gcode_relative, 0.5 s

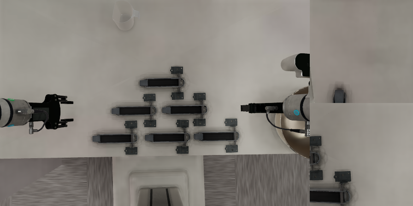R 294 -249 119, 0 26 -96, 0 -96 -26, 25. L 292 262 122, 0 -33 -94, 100 0 0, 44. Camera 295 20 720, 3 0 -100, -2 -100 0

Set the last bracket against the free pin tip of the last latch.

M2
